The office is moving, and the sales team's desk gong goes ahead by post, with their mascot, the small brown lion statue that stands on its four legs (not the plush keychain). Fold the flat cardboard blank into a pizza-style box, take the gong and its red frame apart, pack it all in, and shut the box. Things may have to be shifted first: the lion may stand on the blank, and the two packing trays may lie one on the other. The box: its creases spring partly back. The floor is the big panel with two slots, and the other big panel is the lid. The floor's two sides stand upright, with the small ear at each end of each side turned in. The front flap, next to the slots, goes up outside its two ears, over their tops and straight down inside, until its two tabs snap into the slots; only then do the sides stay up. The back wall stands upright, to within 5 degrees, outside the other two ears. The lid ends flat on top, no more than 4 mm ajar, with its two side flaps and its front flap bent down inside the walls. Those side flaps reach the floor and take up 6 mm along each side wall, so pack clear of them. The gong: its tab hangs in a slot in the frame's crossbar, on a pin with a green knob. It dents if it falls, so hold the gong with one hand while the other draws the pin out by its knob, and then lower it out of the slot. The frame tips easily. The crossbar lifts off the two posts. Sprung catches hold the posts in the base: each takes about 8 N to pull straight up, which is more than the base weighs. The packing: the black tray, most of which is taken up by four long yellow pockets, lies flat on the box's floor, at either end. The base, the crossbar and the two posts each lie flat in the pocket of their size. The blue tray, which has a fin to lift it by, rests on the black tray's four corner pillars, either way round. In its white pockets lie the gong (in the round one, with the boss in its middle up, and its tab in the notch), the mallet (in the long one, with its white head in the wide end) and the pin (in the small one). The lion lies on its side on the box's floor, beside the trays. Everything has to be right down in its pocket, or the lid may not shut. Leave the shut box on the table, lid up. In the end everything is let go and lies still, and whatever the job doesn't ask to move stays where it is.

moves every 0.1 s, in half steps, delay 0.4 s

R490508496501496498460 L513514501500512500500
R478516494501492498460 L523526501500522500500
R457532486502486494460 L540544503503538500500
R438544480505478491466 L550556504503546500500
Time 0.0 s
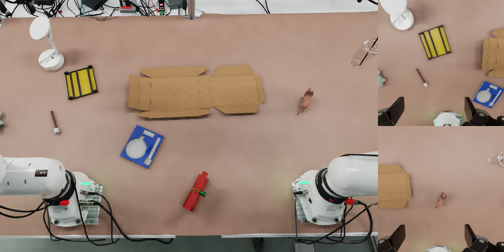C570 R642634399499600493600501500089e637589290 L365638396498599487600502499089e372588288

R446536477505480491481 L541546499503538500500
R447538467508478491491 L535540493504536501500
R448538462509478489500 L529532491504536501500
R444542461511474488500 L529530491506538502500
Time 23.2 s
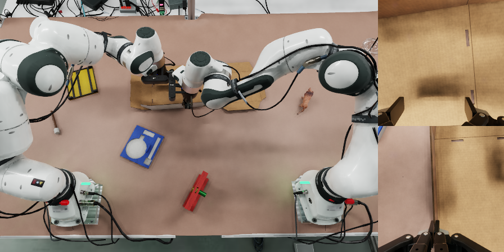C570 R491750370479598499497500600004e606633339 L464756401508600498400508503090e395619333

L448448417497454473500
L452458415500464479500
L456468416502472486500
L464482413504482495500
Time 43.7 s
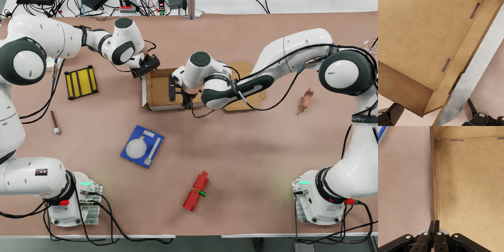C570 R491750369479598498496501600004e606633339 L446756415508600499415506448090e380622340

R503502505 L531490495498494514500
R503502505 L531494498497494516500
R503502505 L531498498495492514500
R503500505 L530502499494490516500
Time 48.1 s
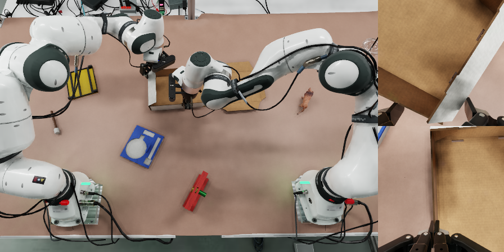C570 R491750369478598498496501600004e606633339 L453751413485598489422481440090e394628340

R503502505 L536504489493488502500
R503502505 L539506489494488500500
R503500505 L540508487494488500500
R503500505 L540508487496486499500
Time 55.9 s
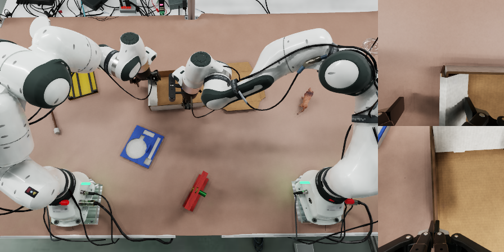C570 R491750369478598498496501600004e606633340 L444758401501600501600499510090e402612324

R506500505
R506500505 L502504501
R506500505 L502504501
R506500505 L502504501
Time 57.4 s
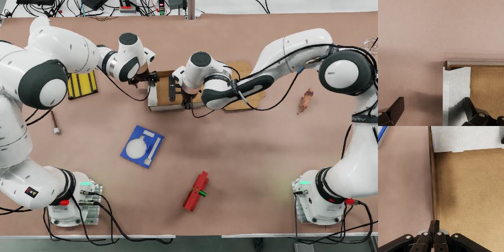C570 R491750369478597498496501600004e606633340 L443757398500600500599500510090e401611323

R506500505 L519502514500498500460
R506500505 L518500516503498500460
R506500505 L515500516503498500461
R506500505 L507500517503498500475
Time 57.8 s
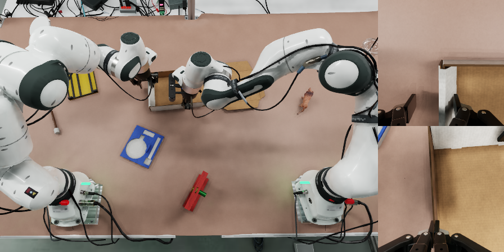C570 R491750369478597498496501600004e606633340 L445756398500600499600500509054e402611323

R507500504 L498500517501498498488
R507500504 L502500515503500497491
R507500504 L502500515503500497491
R507500504 L502500515503500497491
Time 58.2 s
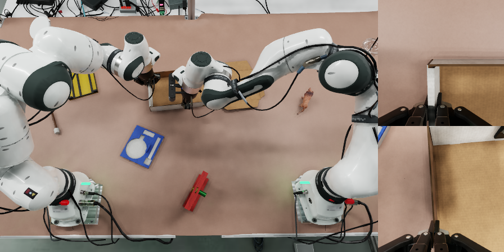C570 R491750369477597498496501600004e606633340 L447756398500600499600500510011e403612323

R507500504 L502500515
R507500504 L502500515
R507500504 L502500515
R507500504 L502500515
R507500501 L502500513
R507500501 L501500511
R507500498 L501500508
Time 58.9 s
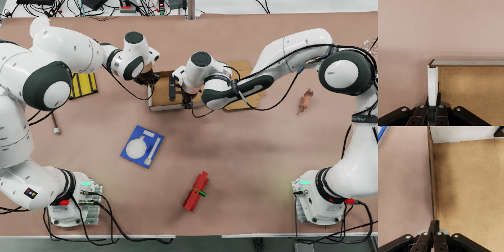C570 R491750370477597499496501600004e606633340 L447756399500600499600501510010e403612323

R507500498 L499500507
R505500497 L499500504
R505500497 L499500504
R505500497 L499500504
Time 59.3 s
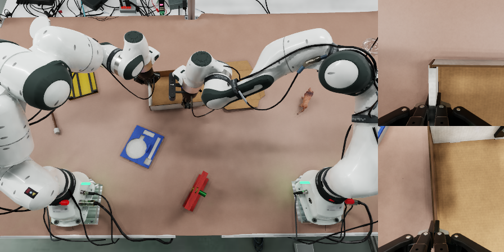C570 R491750370477597499497500600004e606633340 L447756399500600499599500510010e403612323

R505500497
R507500495
R505500494
R505500494
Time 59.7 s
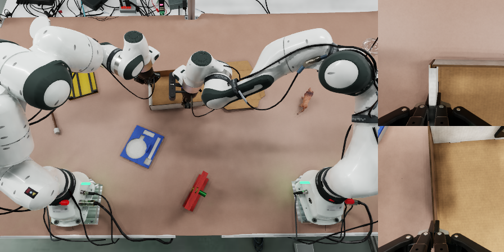C570 R491750370477597499497500600004e606633340 L448756400501600500599499510010e403612323

R505500494
R505500494
R505500494
R505500494501498496536 L497500500500500503531
R505500494501498496536 L497500500500500503531
R505500494501498496536 L497500500500500503531
R497494495501498498525 L500500494499500502520
R487482497502498501513 L508498488499502502508
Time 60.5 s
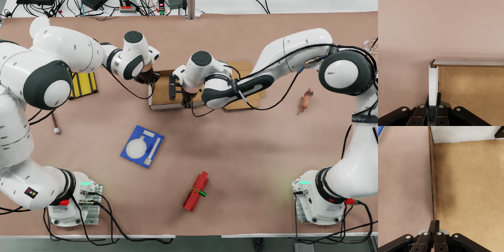C570 R491750371477597499497500600004e606633340 L448756400501600500599499510010e403612324

R486480498 L513496485
R487480502 L513494485
R492484506 L511494488
R498488509 L504496490
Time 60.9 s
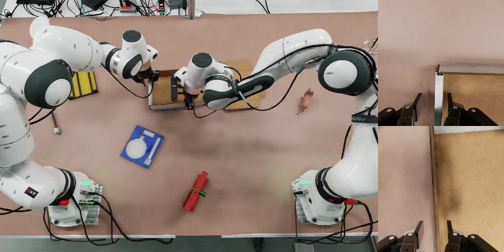C570 R493753370479598498497501600039e606633340 L446757402501600500599499511040e403613324

R501492508 L498496493
R503496505 L495496496
R503496503 L494494498
L494494498
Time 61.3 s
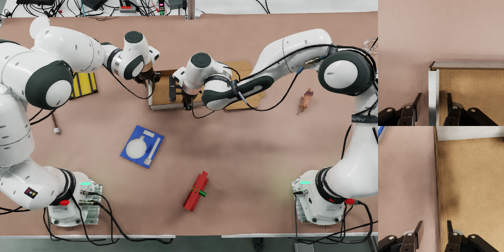C570 R491751369478598498496501600039e606633340 L448757401500600500600499509040e403613324

L496494499
R501482498 L496476499
R501464498 L496460499
R501444498 L496440499
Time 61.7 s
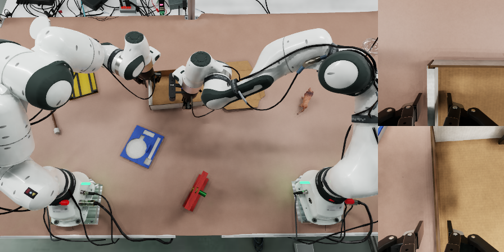C570 R491751370478598499496500600039e606633339 L448757400500600500600500509040e404613324

R504428498 L496426499
R517428499496498499500 L486424498
R531436498493496499500 L474428496
R559460499487488497500 L447444496500496500500
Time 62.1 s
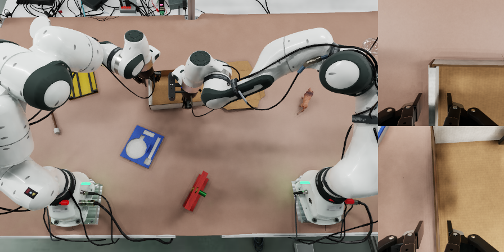C570 R491748370479598500496499600039e606632339 L448754400500600500600500510040e403611323

R583482496483480498500 L422460495
R590498494480478498500 L415474494500496500500
R599504493480476498500 L407488493
R601504490479474497500 L407496493501500498500
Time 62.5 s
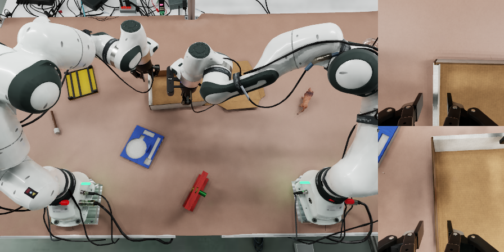C570 R492738371480598500495499600039e609627337 L447743402500600500599500511040e400607319

R601502488479474497500 L406502495501500498500
R577498485482480500500 L429502496
R576496486482478500500 L429504499503500497500
R578496486480476498500 L426506499
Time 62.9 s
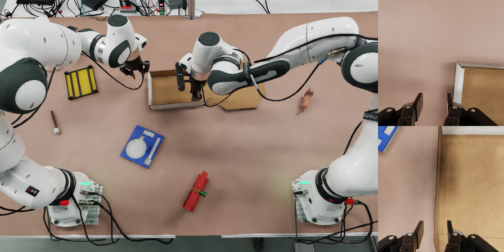C570 R504736373484598491485506599039e617625338 L435739402499600499599501515040e394602316

R588496487479474497500 L416508501504500495500
R569496488484480500500 L432506502
R573496489484480500500 L429506502504500495500
R577496488483478498500 L426504502504500495500
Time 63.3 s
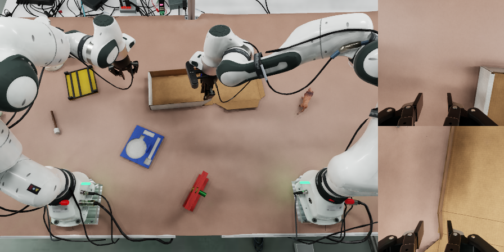C570 R517737374489598482474514595039e624624340 L422739402498600498598502518040e390601315

R588494487480474496500 L419506501502498494500
R570494490483480498500 L435504502502500494500
R570492492484480500500 L432504502502498494500
R575492494484478497500 L431504503504498493500
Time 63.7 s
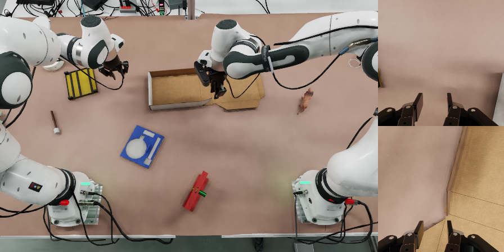C570 R530737375496597475464522591039e629624340 L410741403498600499598502520040e387600315

R585490494483476495500 L424506502504498493500
R568490495486480498500 L439504503504498493500
R569490500486480498500 L435506502504498493500
R574490501487478497500 L434506503505498494500
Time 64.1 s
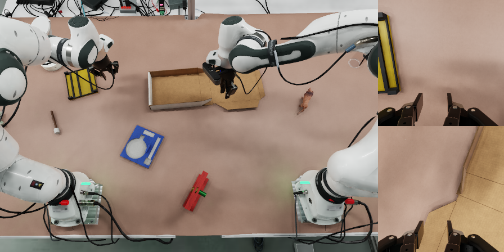C570 R542737375504595468456530584039e633624340 L398742403497600498598503522040e383599315

R585490503486476495500 L425506504505498494500
R567490505490480496500 L439506503505498494500
R574494509491478495500 L444506504504498493500
R580496512491476492500 L451506505504498493500
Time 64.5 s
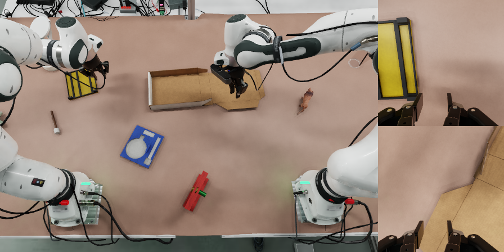C570 R554737374512592463448538577039e636623340 L386743404498600498597503524040e380599316

R593498512491472489500 L449506506505498494500
R575498515494478492500 L461508505504500495500
R576500516494476492500 L461508505504500495500
R583500517494474492500 L461510508504500495500
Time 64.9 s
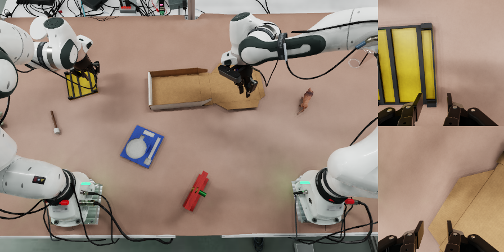C570 R565735374520589459443545569039e639622339 L375743404498600498596503526040e377599317

R596500518494470489500 L455512509504500495500
R578500515495476493500 L465512509504500495500
R580500512494476492500 L465514509504500495500
R588502508495474490500 L467516511505500494500
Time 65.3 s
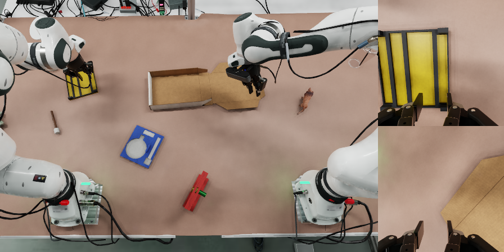C570 R577735375531585458439552560039e639621339 L368743404498600498596503528040e375599317

R600502508495470488500 L464518514505500494500
R584504504495476490500 L470518513504500495500
R587504501495474490500 L474518514
R592504504496472489500 L478518516
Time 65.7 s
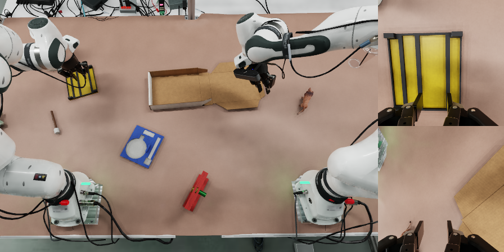C570 R588734377540582458436557551039e640620338 L362743404498600498596503529040e373599317

R602502505496468486500 L480518517504502495500
R584502502496474489500 L483516520504502495500
R588502500496474489500 L483516520504502495500
R591502502496472489500 L484516521504500495500
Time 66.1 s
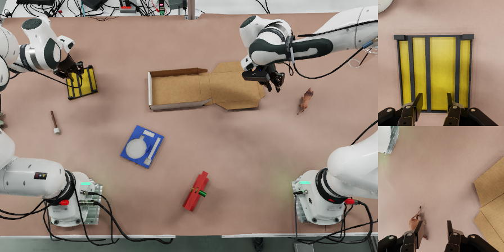C570 R600734379550577461435563543039e641619337 L357744404498600498595502530040e372599317

R597502502495470488500 L487516521504500495500
R575502499495476490500 L490516521
R565512493497480495500 L490516521504502495500
R553522491497484497500 L491516519504502495500
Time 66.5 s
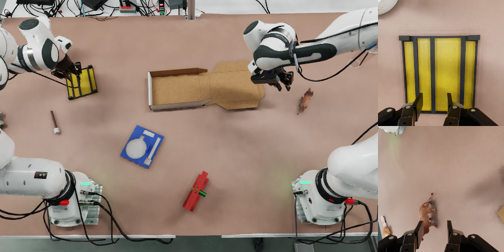C570 R612734380559573466436568535039e642617335 L354744403499600498595502531040e371600317

R549528490497486500500 L491516519
R543532490499488502500 L491516519
R536532492499490504500 L493514520
R528530492500490506500 L494514519
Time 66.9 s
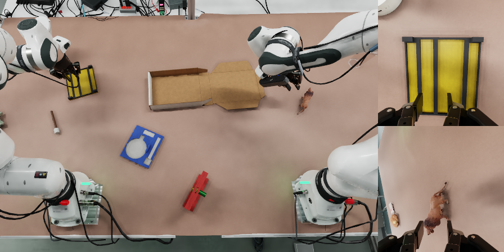C570 R623733380567568470438573528039e644615333 L353744404499600498595502531040e370600318

R522528493499492507500 L496514520
R518526495501492508500 L497516519
R518526495501492508500 L497516519
R518526495500492506500 L495516517
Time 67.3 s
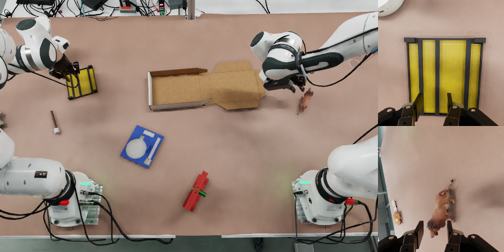C570 R629736379570566471439575526039e645614332 L352744404499600498595502531040e370600318

R515522495500492506500 L495514517
R510520495500492506500 L495512512
R505518497501494508500 L496506510
R504516498501494508500 L499502507
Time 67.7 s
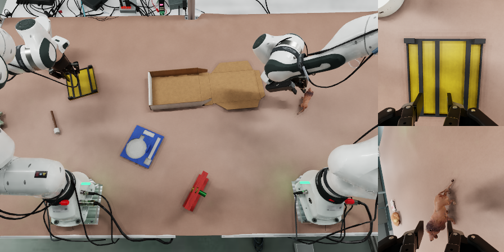C570 R631738378569566472439575526039e646614332 L352744404500600499595501531040e370600318

R504514498501494508500 L500502506
R504514498500494506500
R504510498500494506500
R504506498500494503500
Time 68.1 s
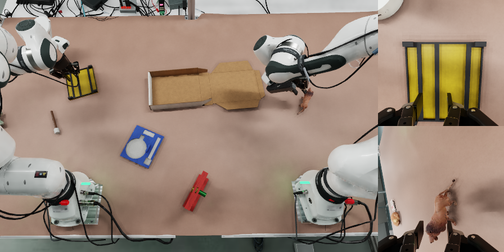C570 R632739378570566472439575526039e646614332 L351746405500600499595500531040e370601320

hold
hold
hold
R497500503
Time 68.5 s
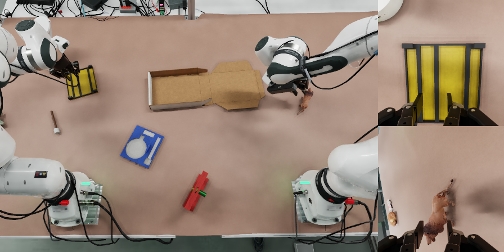C570 R633740378568568473437574525039e647613331 L351746406501600500595499530040e370602320

R496502502
R496502502
R496502502
R496502502
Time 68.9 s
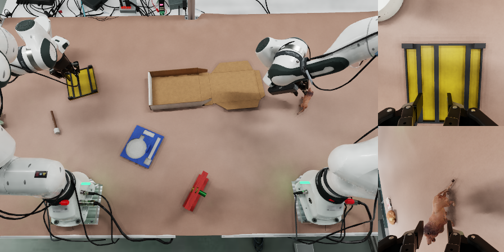C570 R633740378569568475436573524039e646612330 L351746406501600500595499530040e370602320

R496502502
R496502502
R506514500500504500514 L499516502500500500490
R517526496500506500514 L500534503500500500490
R525538493500508500514 L500544503500500500491
R528546490499508502500 L500550503
R523546486499506502500 L502544504
R519546485 L503536505
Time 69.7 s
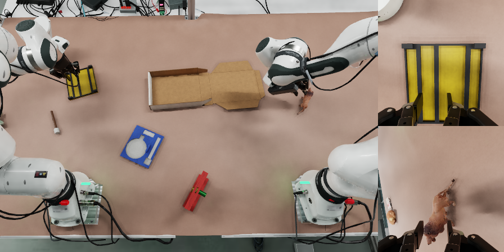C570 R633740378569568474436573524045e647612330 L351747406501600500595499531035e370602321

R516542482 L506528505
R516542482 L505522504
R516538482 L506518502
R514536483502506501500 L506514502
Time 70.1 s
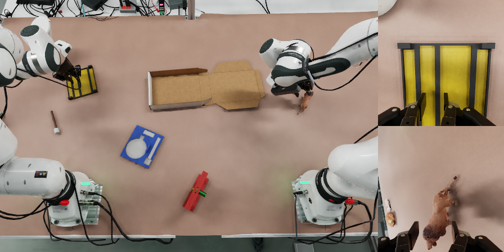C570 R638744377568568473437573525054e647613331 L350753406500600500595500531030e370605324

R512534484502506501500 L504512501
R510534485502506501500 L504510501
R508534485502506501500 L504508501
R509534484502506501500 L504508501
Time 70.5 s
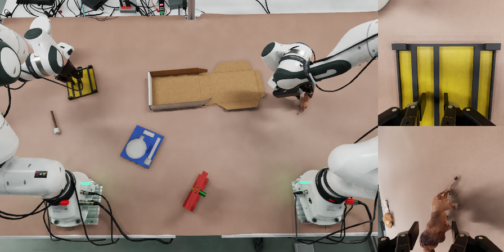C570 R641747376569568473437574524054e648614332 L351757406500600500595500531030e370607327

R505530486502506501500 L504506501
R503526487502506501500 L504504501
R499522489502506501500 L504502501
R498520490502506501500 L504502501
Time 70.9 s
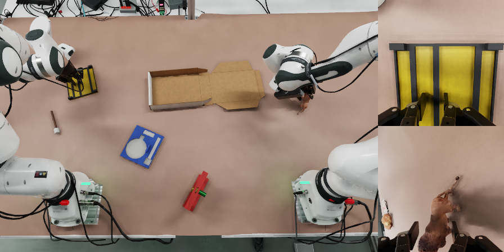C570 R643749376569568473437574524054e649615332 L351758406500600500595500531030e370608328

R497518492
R497514495
R497508497
R496502502
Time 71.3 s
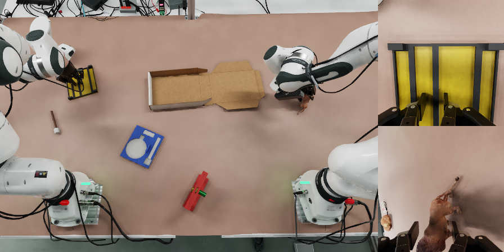C570 R644751375568568473437574525054e650615332 L351759406500600500595500531030e370608328

R496496505
R496494505
R499494504
R500494503
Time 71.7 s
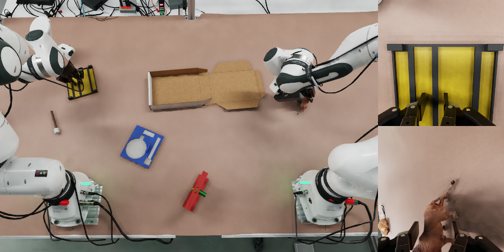C570 R644753373568568471437573526054e651617333 L351759407501600500595499531030e369608328

R503496503
R503496503
R503496503
R503496500
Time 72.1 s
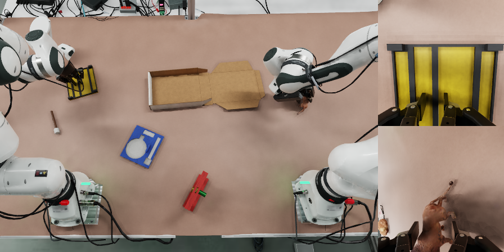C570 R643753373567568472437573526054e652617333 L351759407501600500595499531030e369608328

R503496500
R503496500
R503496500
R503496500498500499460 L503500500500500500470
R501496498498500499460 L503500500500500500470
